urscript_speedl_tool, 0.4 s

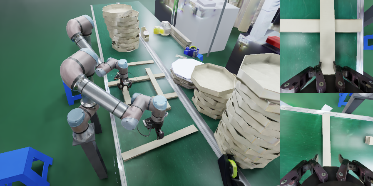R 98 902 553, -1 100 0, -37 0 93, 78. L -145 1001 1077, 0 100 1, -96 0 -27, 43. Camera 1047, 0 69 72, 100 1 0

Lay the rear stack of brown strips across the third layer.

speedl(in_tool([0.000, 0.002, 0.001, 0.00, 0.00, 0.00]), a=5) # right
rq_move(27) # right
speedl(in_tool([0.001, 0.000, -0.002, 0.00, 0.01, -0.02]), a=5) # left
rq_move(57) # left
